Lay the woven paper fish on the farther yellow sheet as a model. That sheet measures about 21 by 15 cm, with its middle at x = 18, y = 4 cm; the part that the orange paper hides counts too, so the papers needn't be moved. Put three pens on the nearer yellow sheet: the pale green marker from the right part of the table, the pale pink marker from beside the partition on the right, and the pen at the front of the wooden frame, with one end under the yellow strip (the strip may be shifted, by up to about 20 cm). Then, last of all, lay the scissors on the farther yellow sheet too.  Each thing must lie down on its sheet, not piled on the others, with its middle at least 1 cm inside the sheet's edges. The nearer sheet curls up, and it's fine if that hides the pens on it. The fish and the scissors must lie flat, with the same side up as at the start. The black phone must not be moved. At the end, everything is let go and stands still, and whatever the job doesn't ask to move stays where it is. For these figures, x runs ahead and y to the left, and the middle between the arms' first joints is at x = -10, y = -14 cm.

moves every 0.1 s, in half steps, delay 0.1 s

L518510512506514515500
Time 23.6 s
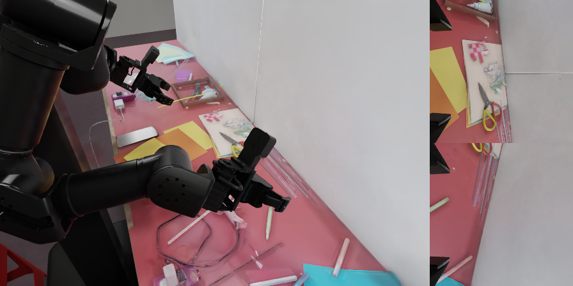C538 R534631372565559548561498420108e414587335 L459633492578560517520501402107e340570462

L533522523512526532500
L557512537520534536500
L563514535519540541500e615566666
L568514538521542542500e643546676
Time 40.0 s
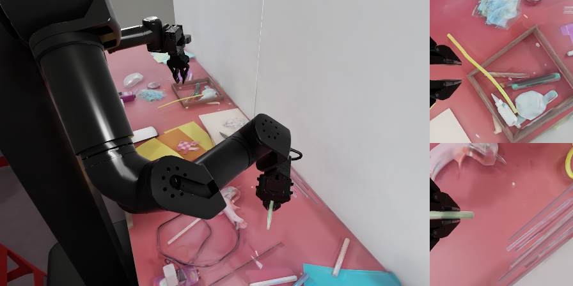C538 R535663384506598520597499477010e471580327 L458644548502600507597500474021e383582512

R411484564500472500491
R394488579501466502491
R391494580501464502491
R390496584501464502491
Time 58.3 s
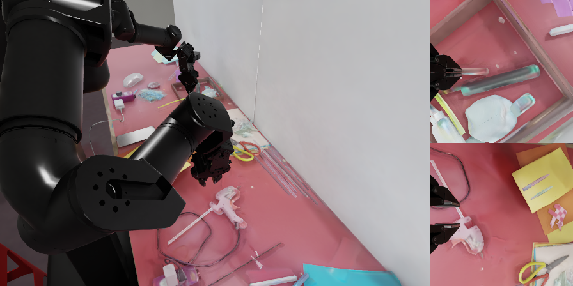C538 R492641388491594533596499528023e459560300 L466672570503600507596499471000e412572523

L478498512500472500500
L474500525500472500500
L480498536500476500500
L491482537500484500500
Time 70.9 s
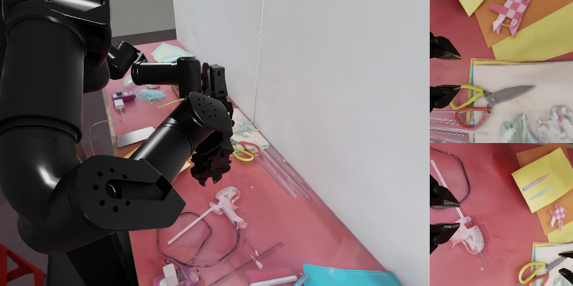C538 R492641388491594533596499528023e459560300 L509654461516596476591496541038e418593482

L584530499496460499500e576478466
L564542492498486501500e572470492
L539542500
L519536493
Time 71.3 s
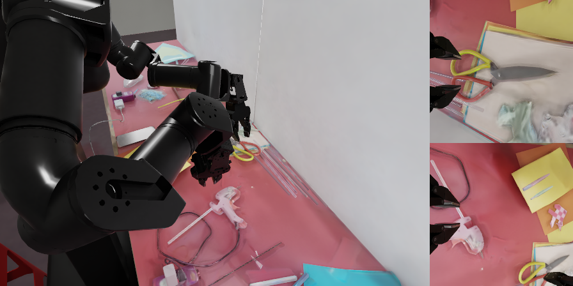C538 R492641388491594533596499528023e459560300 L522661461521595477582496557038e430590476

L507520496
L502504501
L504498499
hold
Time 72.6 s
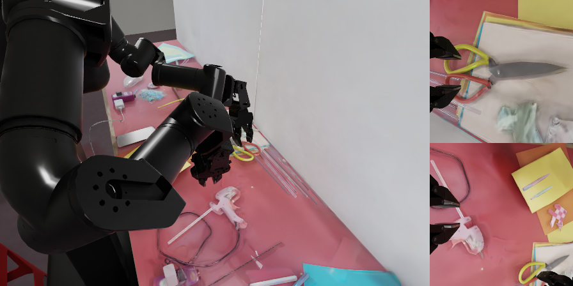C538 R492641388491594533596499528023e459560300 L524666460521595477582496557038e434588476

L504512499e511490520
L502512499e512490522
L504510509504500499500
L503510503
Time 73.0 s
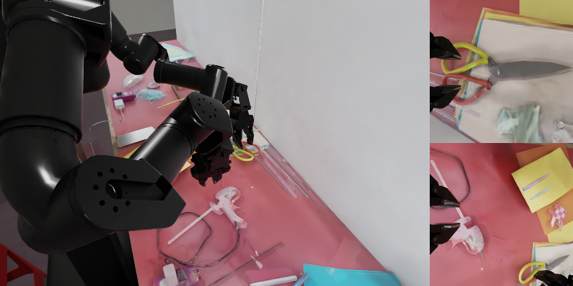C538 R492641388491594533596499528023e459560300 L525668459521595477582496558038e436587478

L501510498
L504510499e513490511
L504510499e516488514
L504510507
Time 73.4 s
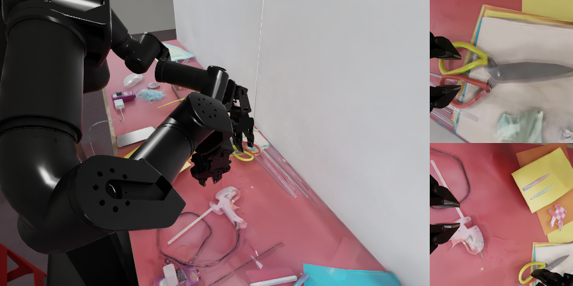C538 R492641388491594533596499528023e459560300 L525670458521595476581496558038e438586478

L502512501
L501512498
L503510497
L502506499e513490511
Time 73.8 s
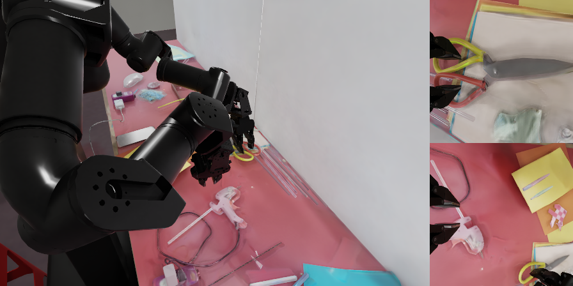C538 R492641388491594533596499528023e459560300 L526673458521595477582496558038e440585479

L502504499e512490515
L503504510
L501504504
L499506502
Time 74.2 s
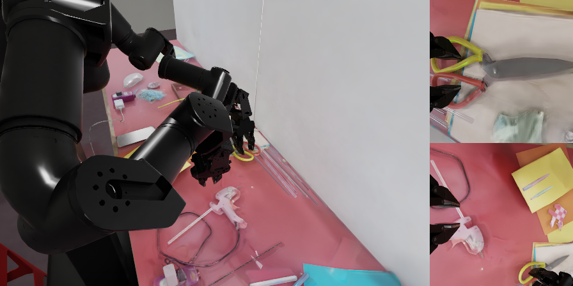C538 R492641388491594533596499528023e459560300 L526674458521595477581496558038e441583480

L500506500
L500500500
L500500500
hold
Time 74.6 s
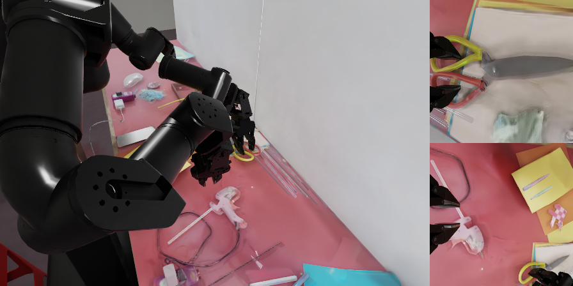C538 R492641388491594533596499528023e459560300 L526674458522595477582495558038e441583480

hold
L498498501500500500488
L498496501500500500488
L498498501500500500465
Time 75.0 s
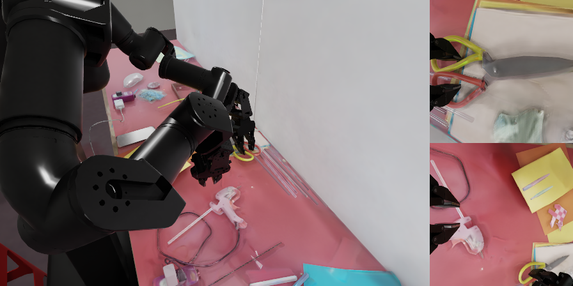C538 R492641388491594533596499528023e459560300 L526674458521595477581496558032e442583480

L498500501500500500471
L498500501500500500475
L498502501500500500475
L498502501500500500475
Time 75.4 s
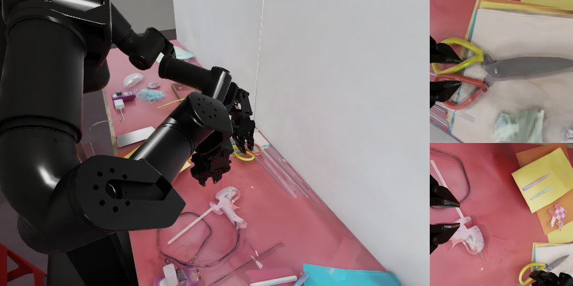C538 R492641388491594533596499528023e459560300 L526673458522595477581496558025e441583480

L500488500
L500476500
L504442499
L501418498
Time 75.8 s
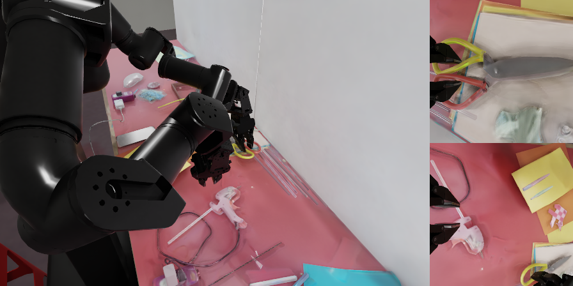C538 R492641388491594533596499528023e459560300 L526670459521595477581496558025e440583481

L505442497
L507478496
L502496499
hold
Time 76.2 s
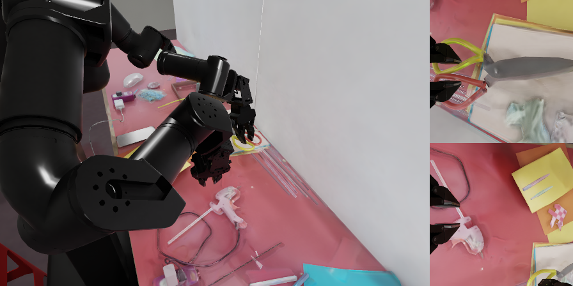C538 R492641388491594533596499528023e459560300 L526661458521595477581496558025e439584485

L504498501
hold
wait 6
L478492512500524500490
L459484525501548502490
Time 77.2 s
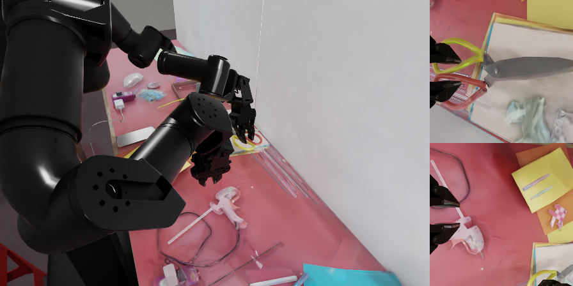C538 R492641388491594533596499528023e459560300 L526661458521595476583496555025e438583487

L446486545502562501490
L445486541502568499490
L439490543502570501490
L436494541502570501490
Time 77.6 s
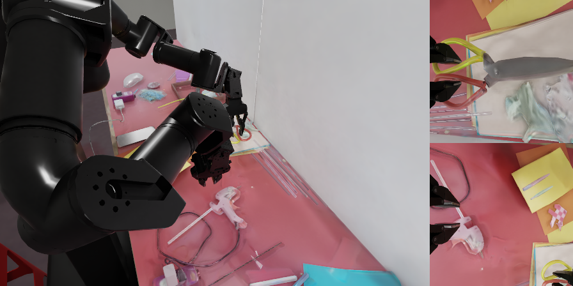C538 R492641388491594533596499528023e459560300 L515658465507595469599497512025e433580502

L437496543502570501490
L435496546503570503490
L438498549503570503490
L440500549502568501490
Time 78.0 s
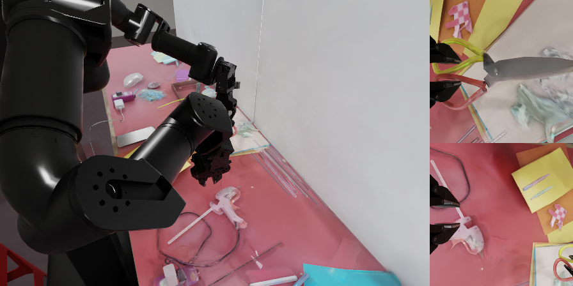C538 R492641388491594533596499528023e459560300 L500657473487595471589498454025e431573513

L441502550502568501490
L441502550503570503490
L447502549502568501490
L453502543502568499490
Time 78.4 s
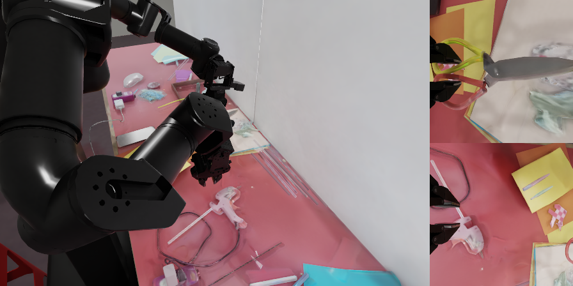C538 R492641388491594533596499528023e459560300 L489657481476595480559499419025e434568516

L456504538500570500490
L458504536500570500490
L460504537501568502490
L460504535501568502490
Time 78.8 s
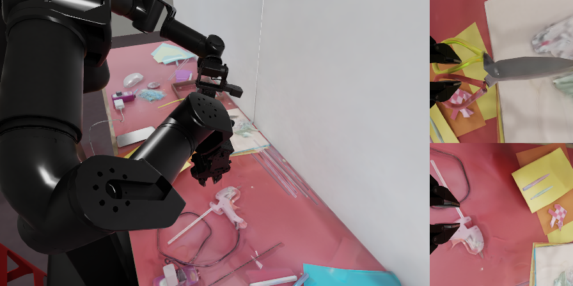C538 R492641388491594533596499528023e459560300 L479658489469595495511498401025e439564516

L461504533498570501490
L462506528496570501490
L469506525498570499490e497476521
L468508519498572499490e500462531
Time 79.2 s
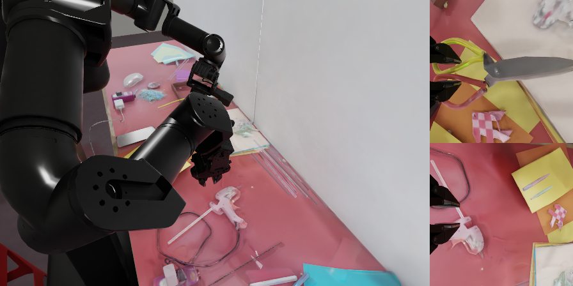C538 R492641388491594533596499528023e459560300 L471660497470595510461498408025e440562516

L467512523498570501490
L467516523499566502490
L469530523501538502490
L468546519501510502490
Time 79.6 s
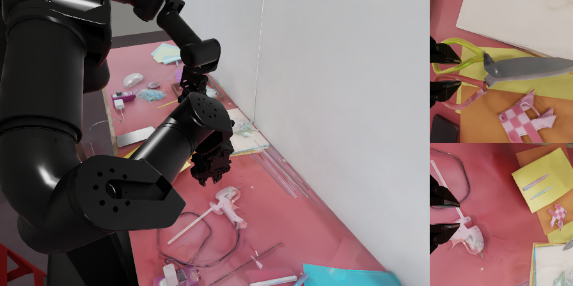C538 R492641388491594533596499528023e459560300 L466663501478595521424497435025e441555521

L479544514
L485536506e510506489
L496526499e515500488
L502516506
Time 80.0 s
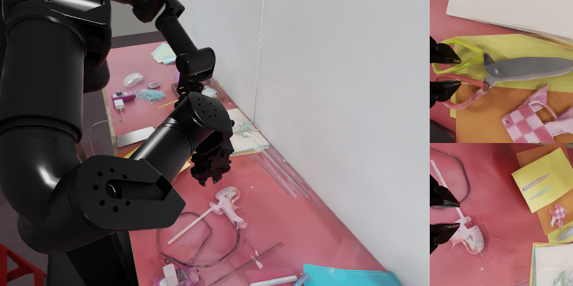C538 R492641388491594533596499528023e459560300 L462671502478595521423496436025e441556520

L501508504502500499515
L500504500500500500515
L498502499500500500512
hold
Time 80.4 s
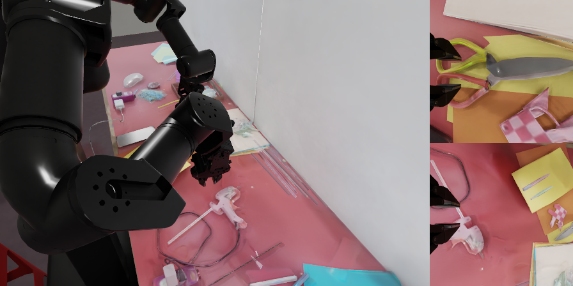C538 R492641388491594533596499528023e459560300 L463672503478595522423497437036e442557519

L496502499
L496502499
hold
hold
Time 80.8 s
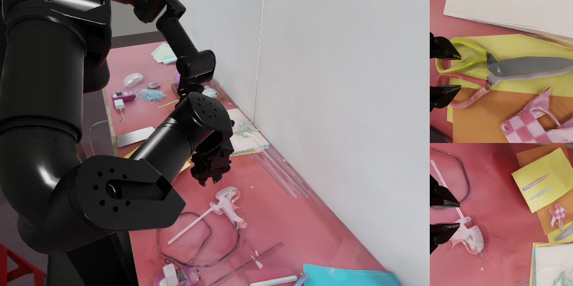C538 R492641388491594533596499528023e459560300 L463673503478595522423497437038e442556520

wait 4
L500478500
L500456500
L503426510
L500408516
L488408542493490487500
